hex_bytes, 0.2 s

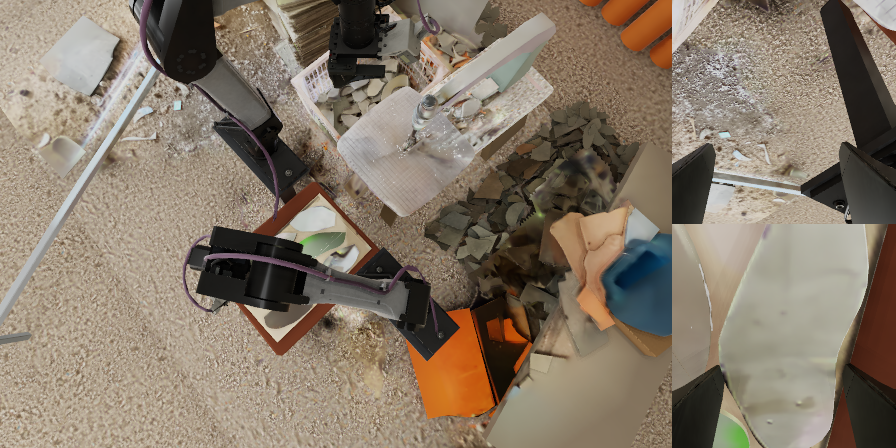R -199 931 65, -7 100 -5, -71 -2 70, 65. L 13 614 429, 11 99 -2, -11 -1 -99, 68. Camera 747, 0 98 18, 100 0 0

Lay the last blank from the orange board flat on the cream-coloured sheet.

8038007FA7FD7EF7FE1DE800800800800800800393
